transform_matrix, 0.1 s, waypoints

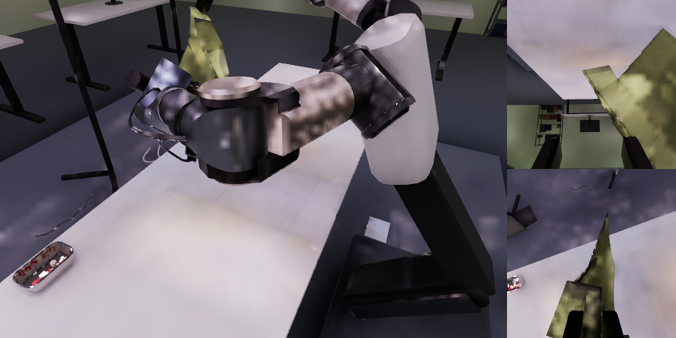R 535 -76 549, 47 13 -88, -28 -92 -28, 12. L 336 172 332, 1 -77 -64, 100 1 0, 45. Camera -84 792 755, 36 -70 -61, -89 -46 0
right matrix: 0.840 -0.278 0.466 0.535 -0.374 -0.919 0.127 -0.076 0.393 -0.281 -0.875 0.549; gripper: 0.012
left matrix: -0.004 1.000 0.009 0.336 0.641 0.010 -0.768 0.172 -0.768 0.003 -0.641 0.332; gripper: 0.045

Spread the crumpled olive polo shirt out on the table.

right matrix: 0.845 -0.273 0.460 0.535 -0.366 -0.922 0.124 -0.076 0.390 -0.273 -0.879 0.549; gripper: 0.009
left matrix: -0.001 1.000 -0.004 0.337 0.642 -0.002 -0.767 0.172 -0.767 -0.004 -0.642 0.332
